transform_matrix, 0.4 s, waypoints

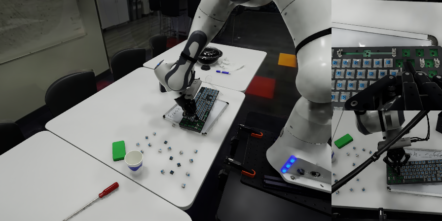R 407 -172 57, -56 -15 -82, -9 99 -12, 2. Camera 154 567 689, 41 -68 -60, -87 -50 -2
matrix: -0.824 -0.093 -0.559 0.407 -0.011 0.989 -0.149 -0.172 0.567 -0.117 -0.815 0.057; gripper: 0.002

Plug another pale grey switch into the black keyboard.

matrix: -0.827 -0.093 -0.554 0.412 -0.008 0.988 -0.153 -0.165 0.562 -0.122 -0.818 0.056; gripper: 0.000
